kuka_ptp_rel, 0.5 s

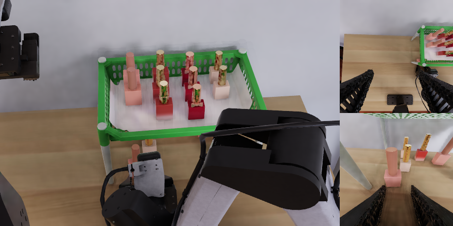R joints 68 117 40 39 57 33, 279 72 20, 94 8 -33, 8 -100 1, 52. L joints 12 78 99 -83 7 9, 283 273 300, 47 -1 -88, 1 -100 2, 94. Camera -250 64 742, 70 -6 -71, -8 -100 0

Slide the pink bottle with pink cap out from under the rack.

R: PTP_REL {A1 -1.79, A2 1.08, A3 1.32, A4 3.47, A5 -1.06, A6 -2.18}
R: GRIP(53.4)
L: GRIP(94.0)
